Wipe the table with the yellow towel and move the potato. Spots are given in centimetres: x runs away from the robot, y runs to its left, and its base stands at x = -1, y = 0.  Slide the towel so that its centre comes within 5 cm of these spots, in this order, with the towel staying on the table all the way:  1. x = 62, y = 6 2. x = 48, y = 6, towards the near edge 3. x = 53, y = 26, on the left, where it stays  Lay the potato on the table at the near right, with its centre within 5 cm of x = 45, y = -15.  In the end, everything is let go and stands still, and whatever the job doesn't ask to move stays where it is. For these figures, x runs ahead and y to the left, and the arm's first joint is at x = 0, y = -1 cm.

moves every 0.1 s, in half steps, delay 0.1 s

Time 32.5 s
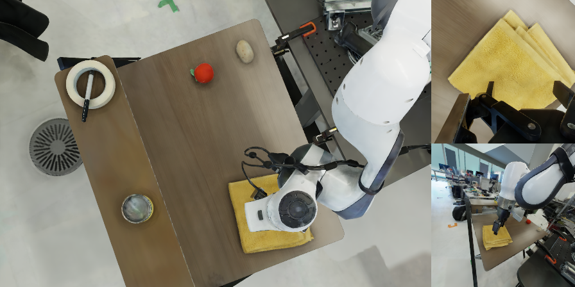C583 R546838251500600500583500444089e593692320

R517380548
R518408545
R515440540
R515462536
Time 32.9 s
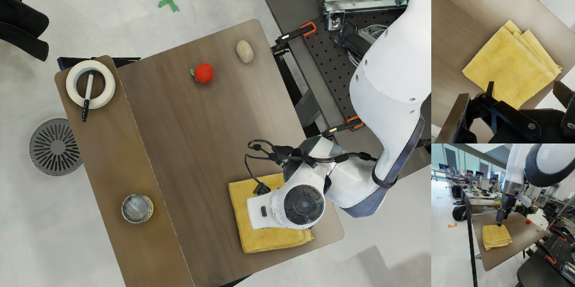C583 R547824253500600500583500444089e598683326

R510472531
R507476529
R505474526
R504474524
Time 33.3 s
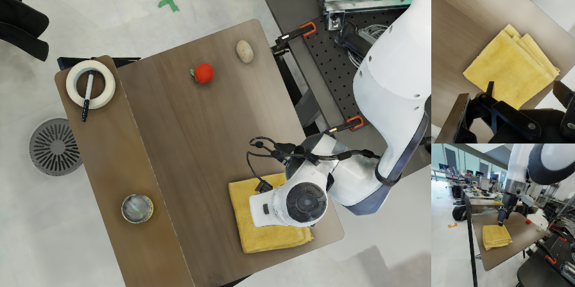C583 R548823254501600501583500444089e599681327

R504474522
R503478516
R504486509
R502494502
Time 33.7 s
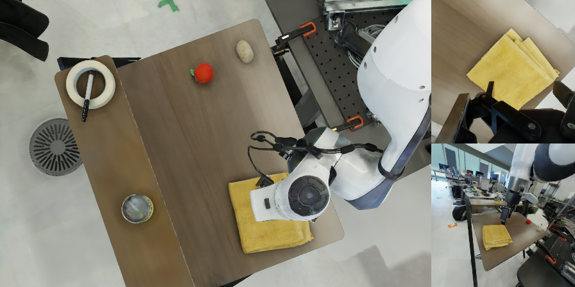C583 R548820257500600501583500444089e600679329

hold
R499506494
R497506494
R497506494
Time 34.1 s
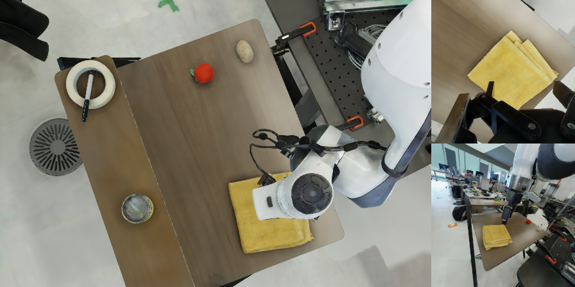C583 R549819258500600501583500444089e601677330

R497506494
R497506494
R497506494
R497506494
R497506494
R495504495
R495504495
R495502495
R497500496
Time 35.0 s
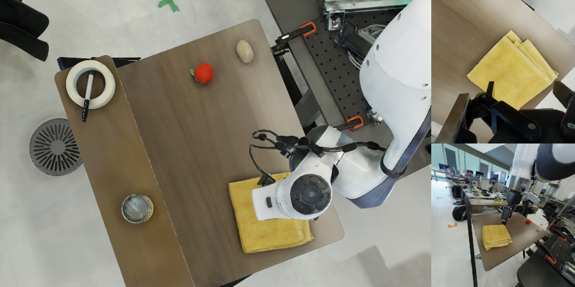C583 R548820258500600501583500444089e601678330

hold
hold
hold
hold
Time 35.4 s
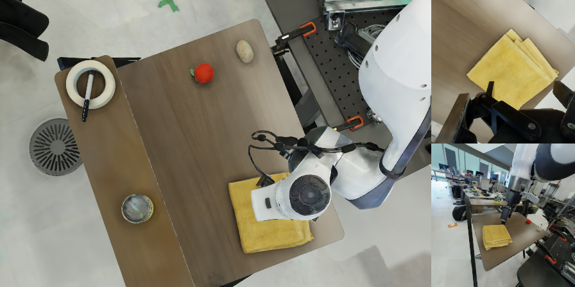C583 R548820257500600500583500444089e600678330

hold
hold
hold
hold
